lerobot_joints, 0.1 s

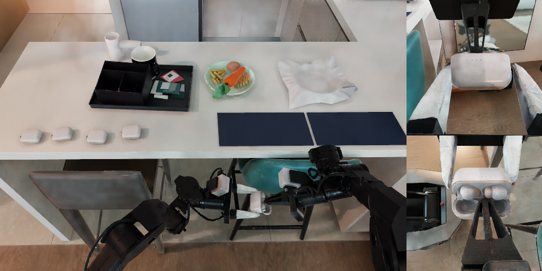R joints 5 118 -83 46 53 -76, 337 -168 49, 4 80 -60, 100 -5 -1, 0. L joints -39 151 -78 -83 -53 -11, 338 -132 43, -8 -99 9, -100 8 -1, 60. Camera 1 2 749, 62 1 -79, 4 -100 1
{"right_j1.pos": 5.3, "right_j2.pos": 118.0, "right_j3.pos": -82.7, "right_j4.pos": 46.4, "right_j5.pos": 53.0, "right_j6.pos": -76.4, "right_grip.pos": 0, "left_j1.pos": -39.5, "left_j2.pos": 151.4, "left_j3.pos": -77.8, "left_j4.pos": -83.2, "left_j5.pos": -53.4, "left_j6.pos": -11.3, "left_grip.pos": 59}

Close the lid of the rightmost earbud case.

{"right_j1.pos": 5.7, "right_j2.pos": 117.7, "right_j3.pos": -84.3, "right_j4.pos": 47.2, "right_j5.pos": 51.5, "right_j6.pos": -75.3, "right_grip.pos": 0, "left_j1.pos": -39.8, "left_j2.pos": 151.8, "left_j3.pos": -77.3, "left_j4.pos": -82.2, "left_j5.pos": -53.2, "left_j6.pos": -11.2, "left_grip.pos": 19}
